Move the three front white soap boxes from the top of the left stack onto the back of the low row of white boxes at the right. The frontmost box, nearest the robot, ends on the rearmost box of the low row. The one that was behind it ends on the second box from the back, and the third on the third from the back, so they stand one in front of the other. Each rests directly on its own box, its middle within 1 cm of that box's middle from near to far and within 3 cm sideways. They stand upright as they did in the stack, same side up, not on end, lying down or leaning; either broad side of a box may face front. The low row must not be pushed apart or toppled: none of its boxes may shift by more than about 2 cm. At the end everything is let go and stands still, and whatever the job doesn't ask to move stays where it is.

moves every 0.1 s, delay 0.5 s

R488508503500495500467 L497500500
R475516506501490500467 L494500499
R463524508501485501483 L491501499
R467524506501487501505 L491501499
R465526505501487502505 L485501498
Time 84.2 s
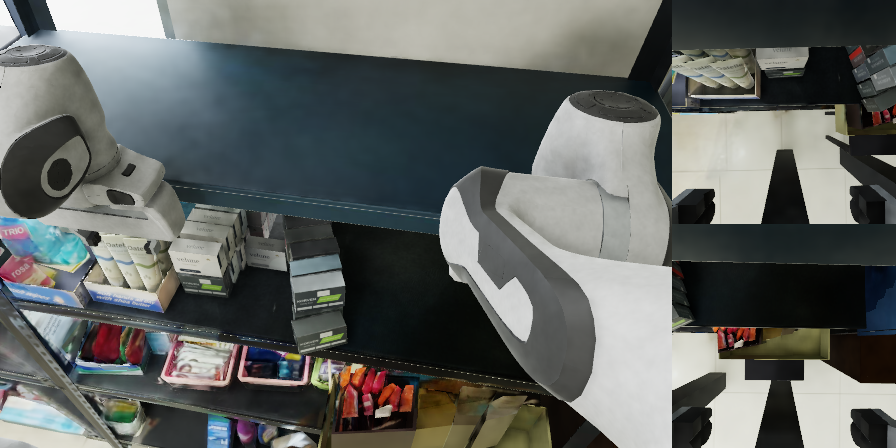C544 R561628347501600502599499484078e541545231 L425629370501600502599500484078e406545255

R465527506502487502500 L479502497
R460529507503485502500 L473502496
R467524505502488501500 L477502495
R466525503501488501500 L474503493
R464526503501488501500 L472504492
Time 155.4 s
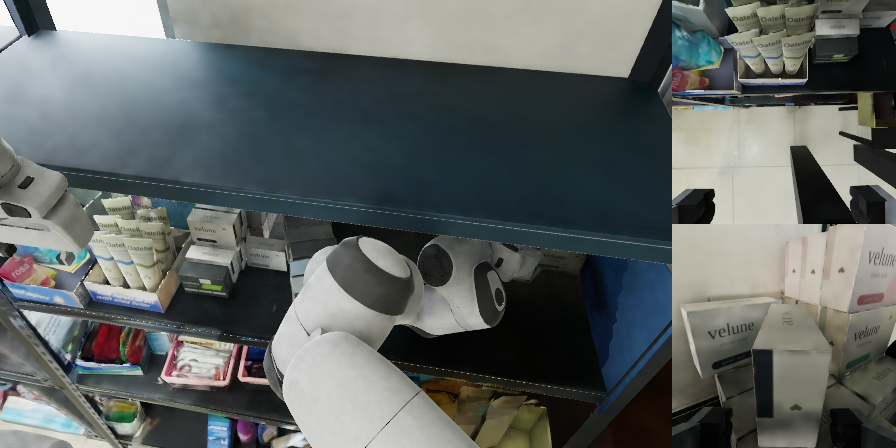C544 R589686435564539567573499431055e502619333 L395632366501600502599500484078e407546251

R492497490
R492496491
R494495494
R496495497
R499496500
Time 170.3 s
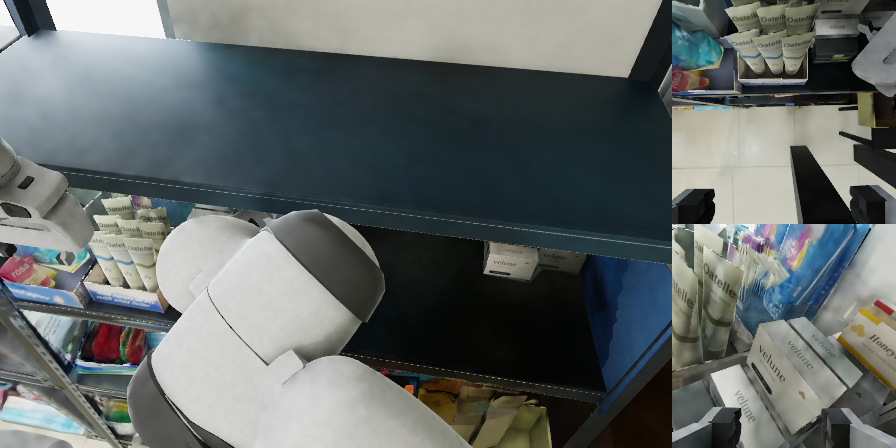C544 R444672416467560573571465561045e488581305 L395632366501600502599500484078e407546251

R469505524508487485500
R466507528510486484500
R466511531510486484500
R465514531511485483500
R465515532511485483500
R472517526508489488500
R478520519506493493500
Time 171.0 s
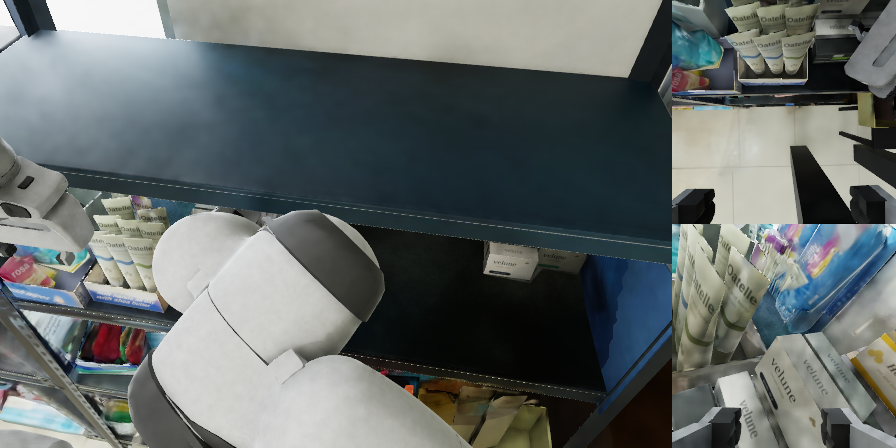C544 R438671417467562571557454567045e487582306 L395632366501600502599500484078e407546251

R487523512504496497500
R493526508502497499500
R504521504
R513515501
R516510499
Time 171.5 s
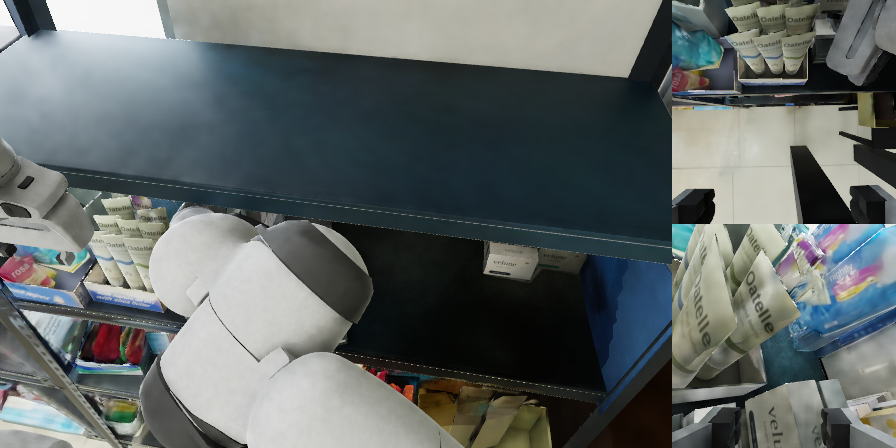C544 R429673424468562572537439570045e486588309 L395632366501600502599500484078e407546251

R519509497
R519510495
R518509493
R518509491
R519509490
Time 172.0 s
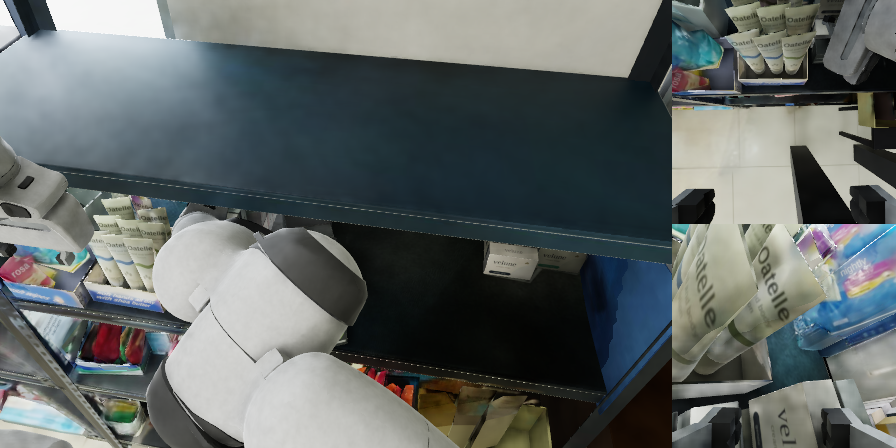C544 R429677426467562572533437570045e485593311 L395632366501600502599500484078e407546251

R515499490
R511489491
R509489493500502501533
R508491494499503503533
R513496496498508507519e502491497
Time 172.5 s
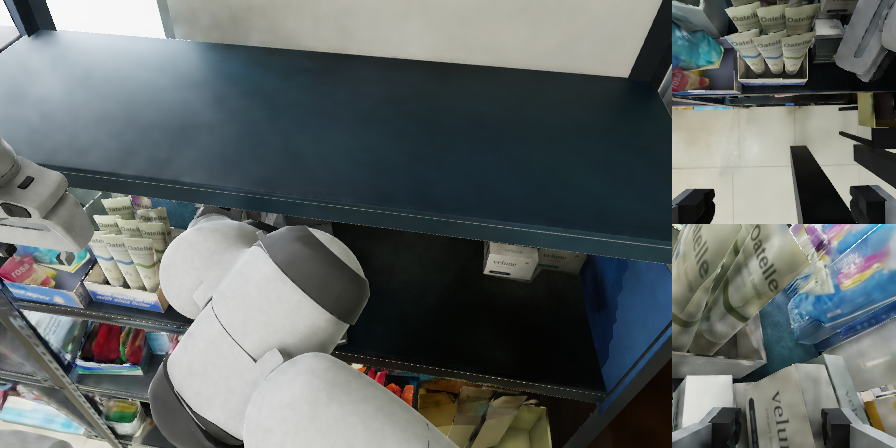C544 R435677426466560572533436569045e486592311 L395632366501600502599500484078e407546251

R518500498496513512500
R514502498497510511500
R514502499497510511500
R514500501497510512500
R514500502497511512500
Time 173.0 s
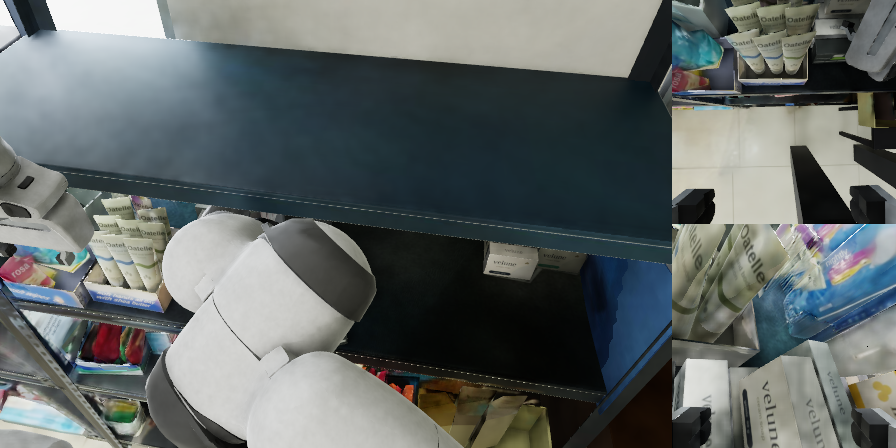C544 R439675425467561572535437569079e487589311 L395632366501600502599500484078e407546251

R510500501498508510500
R509500500498507510500
R508500500499507510500
R508500501498508510500
R509500501498509510500
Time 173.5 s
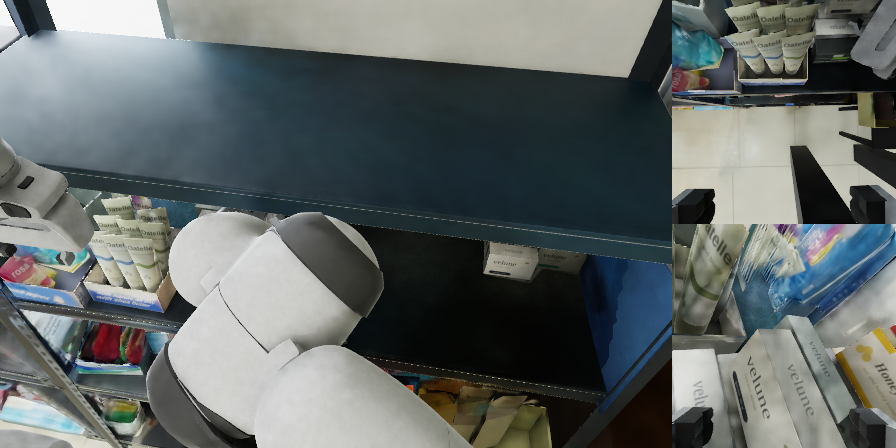C544 R445675425470561574551445566076e488587311 L395632366501600502599500484078e407546251

R509500501498509511500
R507500501499507509500
R504500500500505507500
R502500500501503505500
R500500500501502505500
